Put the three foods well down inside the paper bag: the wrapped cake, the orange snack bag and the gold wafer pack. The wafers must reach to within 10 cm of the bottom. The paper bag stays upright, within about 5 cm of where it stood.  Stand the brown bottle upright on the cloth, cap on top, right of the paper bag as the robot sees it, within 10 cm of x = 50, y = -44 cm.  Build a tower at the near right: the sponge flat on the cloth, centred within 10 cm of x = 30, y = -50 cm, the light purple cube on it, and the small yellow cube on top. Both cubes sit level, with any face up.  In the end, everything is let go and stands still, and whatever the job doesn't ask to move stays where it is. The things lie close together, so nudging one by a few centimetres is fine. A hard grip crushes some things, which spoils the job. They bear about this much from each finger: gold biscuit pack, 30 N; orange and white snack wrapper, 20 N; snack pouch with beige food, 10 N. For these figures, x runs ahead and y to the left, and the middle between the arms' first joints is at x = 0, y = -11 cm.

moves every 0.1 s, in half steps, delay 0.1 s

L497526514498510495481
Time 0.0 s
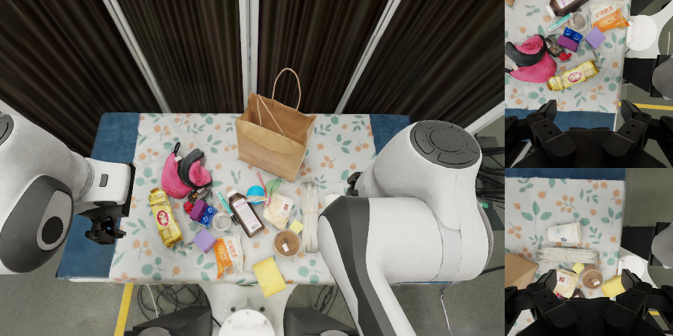C567 R551650284502600497503497400085e551562168 L427647287502600498503498400085e427561170

L493552527494518489481
L492560531492520488482
L493574534488528482500
L499576534485536479500
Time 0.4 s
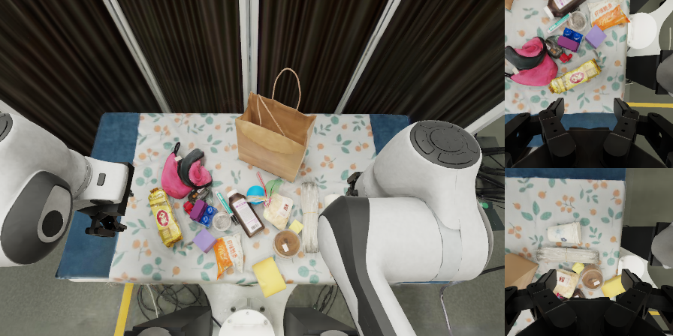C567 R551650284502600497503497400085e551562168 L425651289505600497496497400066e425560174

L502574538483542473500
L502568542483544473500
L501566546483544473500
L500566548483544473500
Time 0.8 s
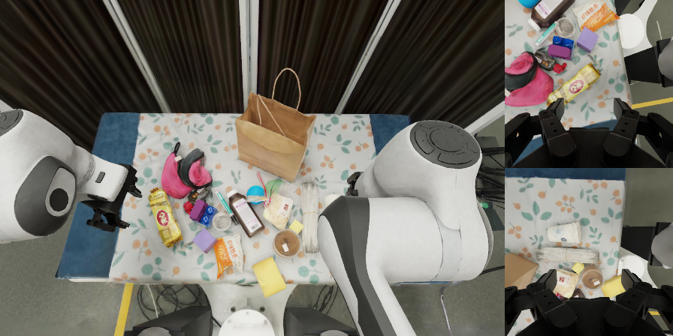C567 R551650284502600497503497400085e551562168 L424661293514598488475492403066e422556188

L498568547483544473500
L499568545481544473500
L498568542480544475500
L496566542480546475500
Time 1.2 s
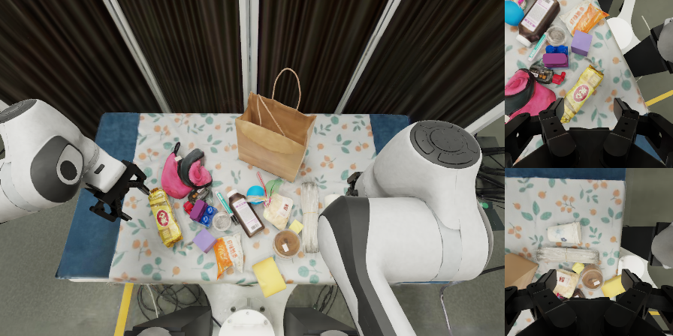C567 R551650284502600497503497400085e551562168 L423670298523595478453491412066e422554206

L496566542481546473500
L498566542481546473500
L496566542481544473500
L495568543481544473500
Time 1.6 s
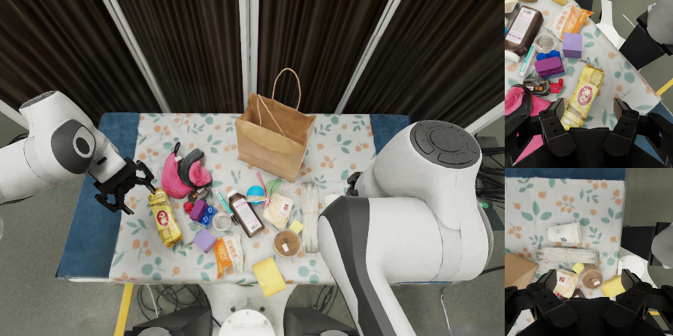C567 R551650284502600497503497400085e551562168 L422679302527590465433491426066e423557225

L493568543479544472500
L491566542481542473500
L494550534485532479500
L498544532488522482500
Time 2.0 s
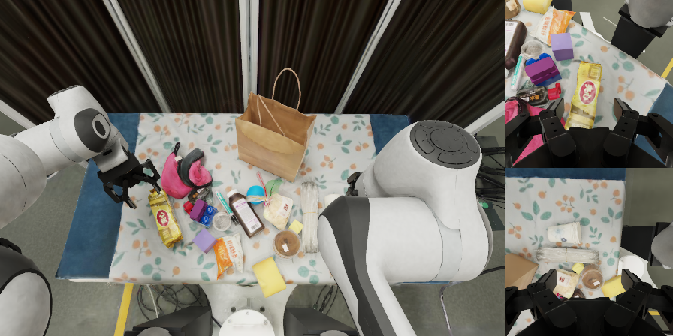C567 R551650284502600497503497400085e551562168 L420688307527583451418494444066e425564243

L500536526491516485500
L502530522493512486500
L503526519495510487500
L504522517496508490500
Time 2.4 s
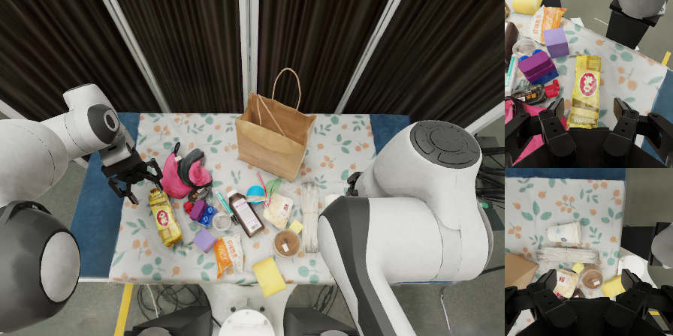C567 R551650284502600497503497400085e551562168 L419694310526580446413496452066e426569252

L503520514496506490500
L504520512496506490500
L504520512496506490500
L504520512496506490500
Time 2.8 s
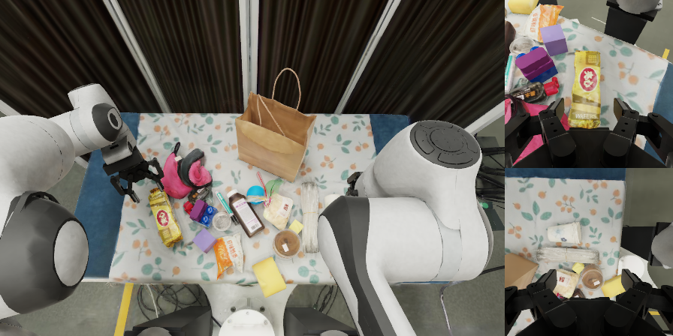C567 R551650284502600497503497400085e551562168 L419696312526579444411497455066e425572256

L505516509495504491500
L506512507495502491500
L507508505497502492500
L507504503497500492500
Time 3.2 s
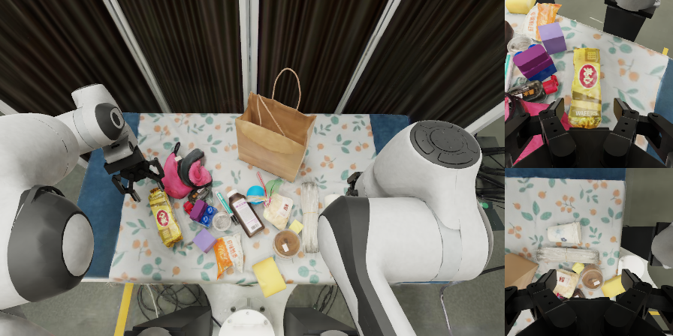C567 R551650284502600497503497400085e551562168 L418698313526578443410498456066e425574258

L507502503497500492500
L507502503496500494500
L506504502
L503506503
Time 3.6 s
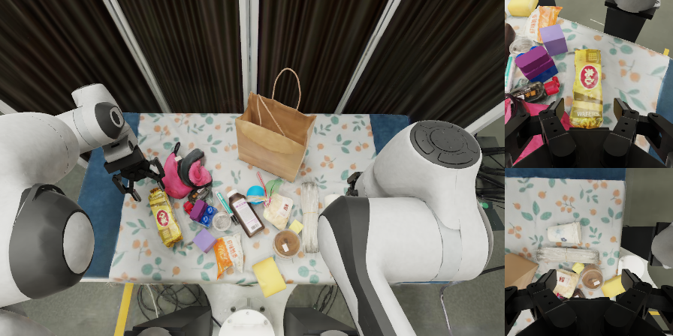C567 R551650284502600497503497400085e551562168 L419698313527577442410499457066e425574259

L502504501
hold
hold
hold
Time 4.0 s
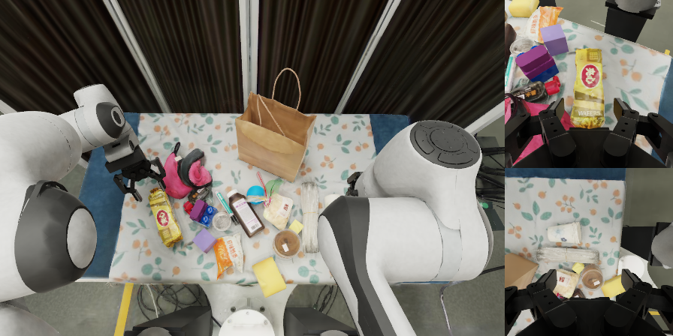C567 R551650284502600497503497400085e551562168 L419699313528576441410500457066e425576260

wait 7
L502512496
L503526493
L504540491
L505554489502498501500
L505564489
L505568489
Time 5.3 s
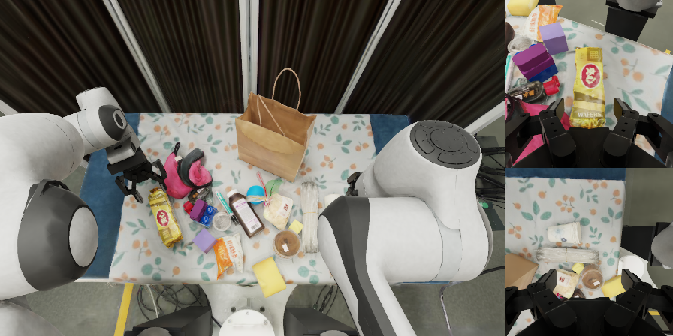C567 R551650284502600497503497400085e551562168 L420702312528576441410500456066e425576261

L505568489
L504566491503498499500
L494548489499490497500
L484534487495480496500
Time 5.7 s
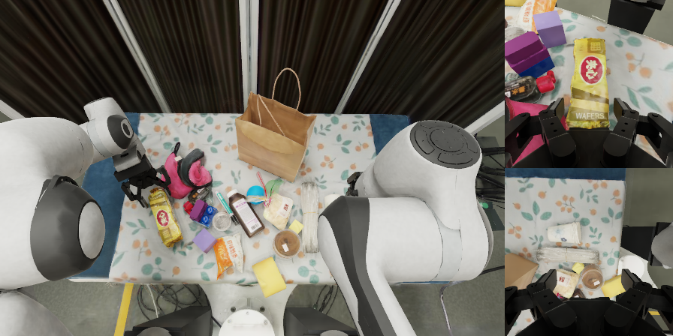C567 R551650284502600497503497400085e551562168 L421710311529576441411500455066e425579263

L477522486490476494500
L473514487486476492500
L477510486481478488500
L482512492477480486500
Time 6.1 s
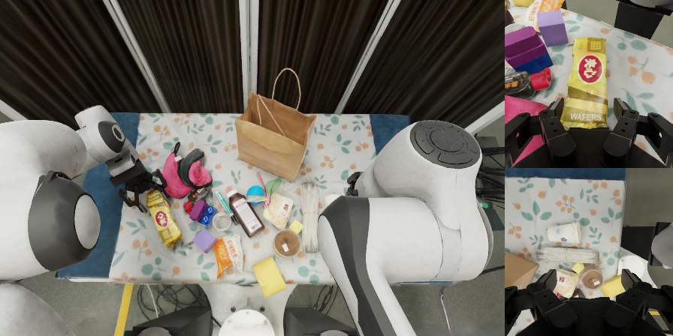C567 R551650284502600497503497400085e551562168 L418712308539572442416501446066e421581265

L484514496476482486500
L487518499474484485500
L489520500474486485500
L489522500474488485500
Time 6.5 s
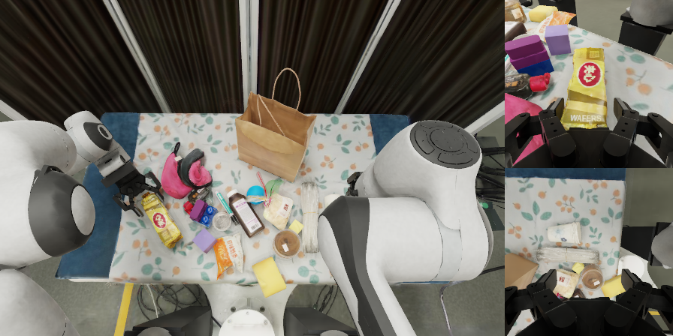C567 R551650284502600497503497400085e551562168 L416711306550561438421502438066e416586269

L488522502474488485500
L488520502473488482500
L490520503473488482500
L490520503473490482500
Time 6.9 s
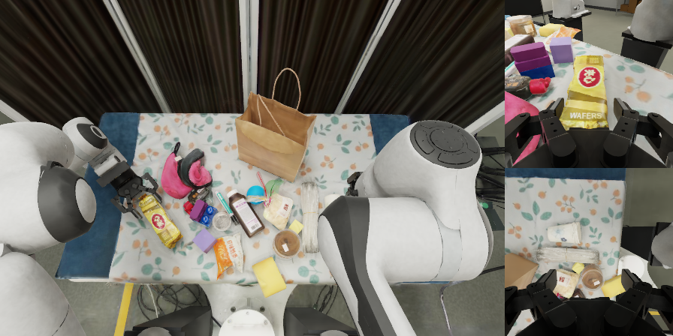C567 R551650284502600497503497400085e551562168 L415711304560547435425503434066e411594273

L490520503473490482500
L490520503473490482500
L492520503473490482500
L490520503473492482500
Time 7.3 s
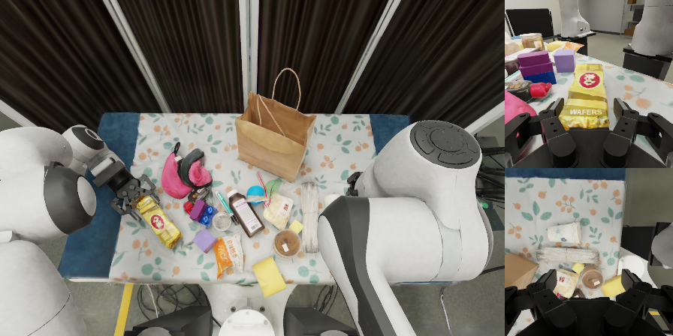C567 R551650284502600497503497400085e551562168 L414711303567532433429503430066e406603276

L494520504480494490500
L495520507486496497500
L500516506491498501500
L501510507494500504500
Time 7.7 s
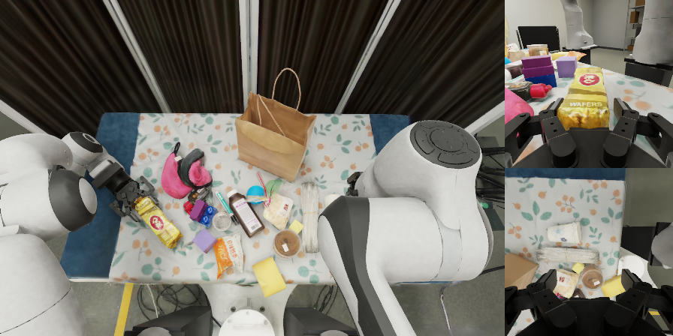C567 R551650284502600497503497400085e551562168 L413713303572521434432503427066e401611278

L501506507494500504500
L500508504494500504500
L501508503496500505500
L500510500
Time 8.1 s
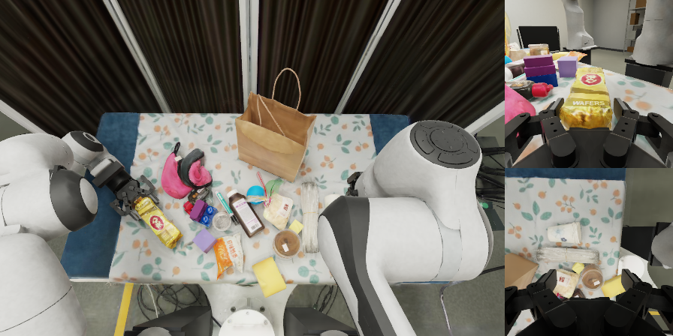C567 R551650284502600497503497400085e551562168 L413712304572521433432502427066e401612278

L501508498
L500506500
hold
hold
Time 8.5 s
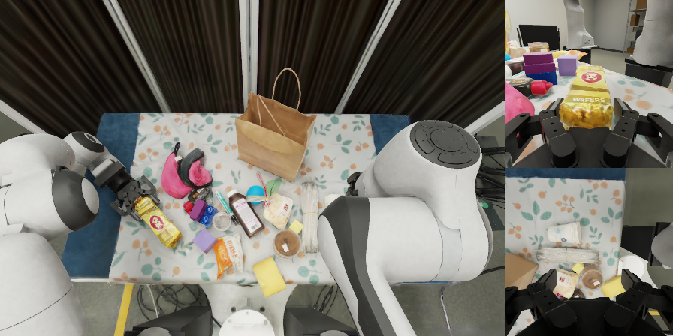C567 R551650284502600497503497400085e551562168 L413714304571520433432500427066e401613279

hold
hold
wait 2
L501500498500500500483
L501500498500500500483
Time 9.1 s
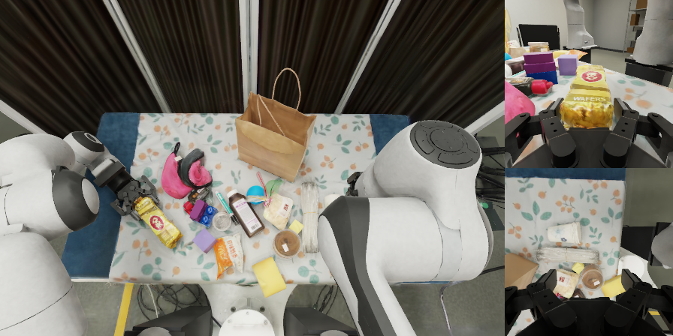C567 R551650284502600497503497400085e551562168 L413714304571521433432500427065e401613279

L501500498500500500484
hold
hold
hold
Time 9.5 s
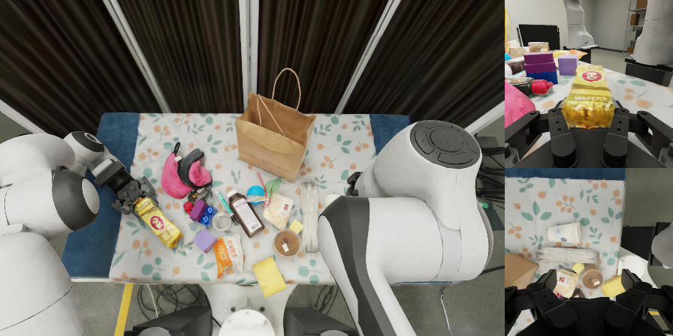C567 R551650284502600497503497400085e551562168 L413714304571521433432500427049e401612279

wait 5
L499452502
L499404508
L499358517506504500500
L499324523510508502500
L500356515510506502500
L503356510516512504500
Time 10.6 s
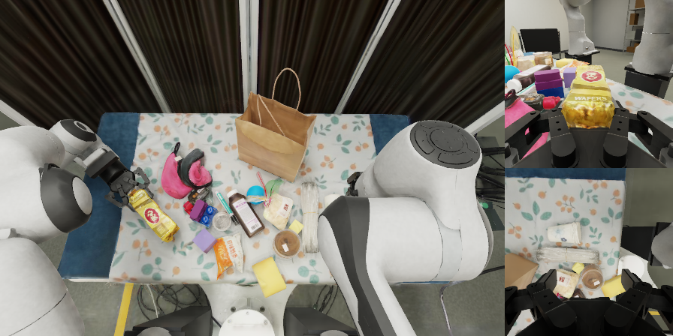C567 R551650284502600497503497400085e551562168 L412699308571523433431503428049e402605276

L500360504520516504500
L500350504526524504500
L497338507533528505500
L494330508536532506500
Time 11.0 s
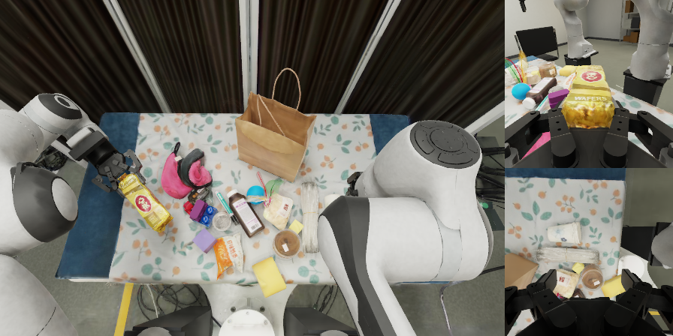C567 R551650284502600497503497400085e551562168 L413680313566532432427509432049e405592270

L494326510541532506500
L491328511541534506500
L488332514541534506500
L487336516540534508500
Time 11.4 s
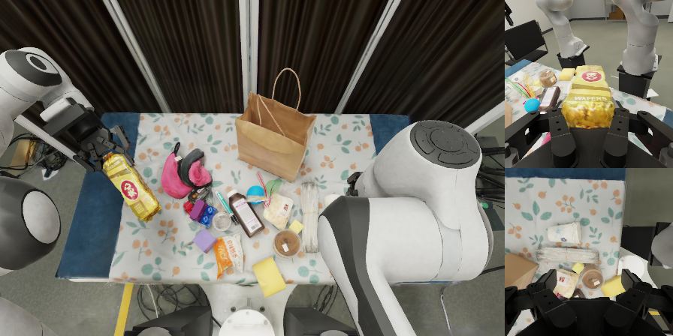C567 R551650284502600497503497400085e551562168 L414656317556548432418519445049e410579261

L486340518540534508500
L497344523540534508500
L508348527538534507500
L544370535538534507500
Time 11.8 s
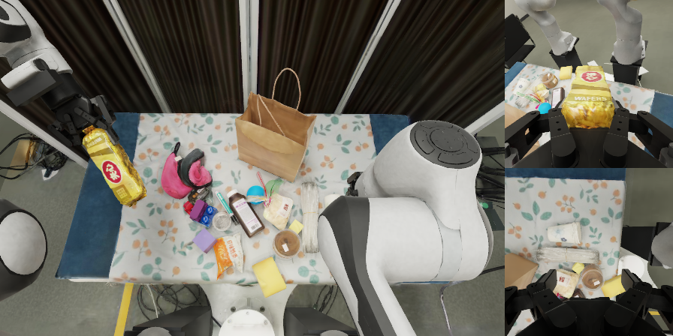C567 R551650284502600497503497400085e551562168 L415632322545564438411526462049e414572254

L572392540537534509500
L585432535533532509500
L587464531530528510500
L580486526529524510500
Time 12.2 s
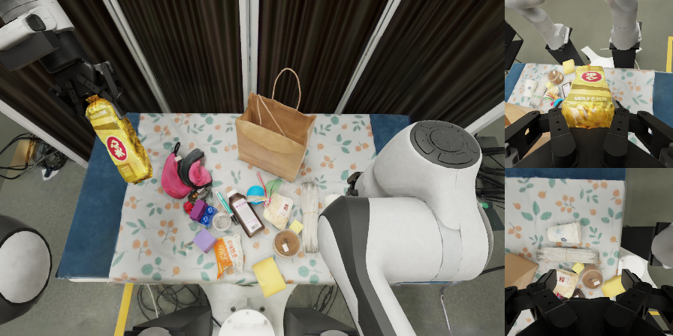C567 R551650284502600497503497400085e551562168 L427617329535576445406529480049e419569251

L548494515521518507500
L546496510519516506500
L546496508521516507500
L558498511525518508500
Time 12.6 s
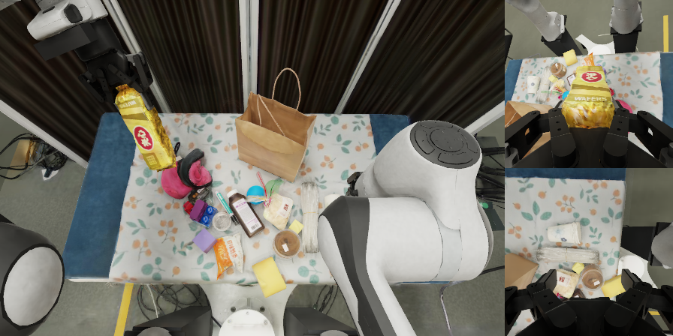C567 R551650284502600497503497400085e551562168 L440616334530582452405529491049e423568250

L547496502520516508500
L554494501520518508500
L557494504522518509500
L563494511527520509500
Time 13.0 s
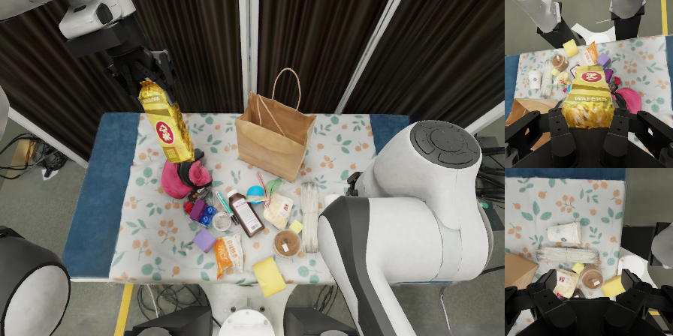C567 R551650284502600497503497400085e551562168 L451617337526587459404528500049e427566248

L545494506522516509500
L549494507522516509500
L550494510523518507500
L559496514527518509500
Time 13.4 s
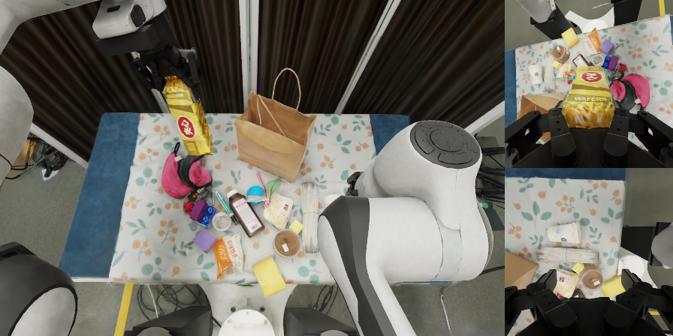C567 R551650284502600497503497400085e551562168 L463617341521592467404526510049e430565246

L544496507520516508500
L548494509522516509500
L551494512524518510500
L561494519527518509500
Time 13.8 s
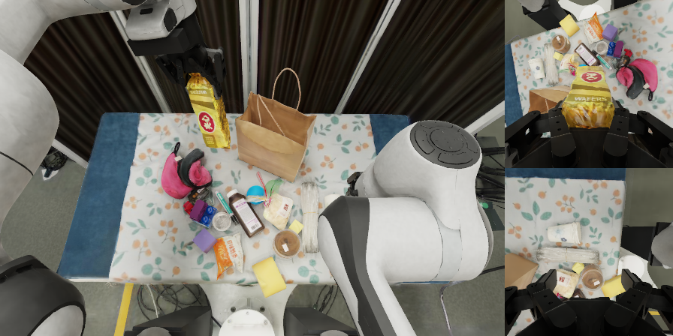C567 R551650284502600497503497400085e551562168 L474618344518595475405523519049e433565245

L547492513522516509500
L549492513522516509500
L551494519522516509500
L561494525527516509500
